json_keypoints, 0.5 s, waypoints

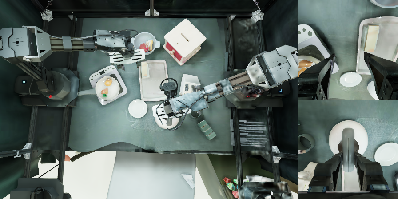R -141 -83 114, 0 0 -100, -10 99 0, 20. L 88 96 105, 1 -2 -100, 13 -99 3, 54. Camera -230 1 946, 18 1 -98, 1 -100 -1
{"right": {"points": [-140.9, -82.6, 233.7, -139.4, -103.0, 113.7, -143.4, -63.3, 113.6]}, "left": {"points": [86.0, 99.1, 225.0, 92.6, 59.4, 106.0, 82.6, 133.2, 104.1]}}

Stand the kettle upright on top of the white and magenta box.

{"right": {"points": [-105.2, -74.0, 325.8, -105.6, -83.1, 205.7, -107.6, -63.2, 205.9]}, "left": {"points": [86.2, 99.1, 225.1, 92.9, 58.7, 106.1, 82.6, 133.9, 104.1]}}
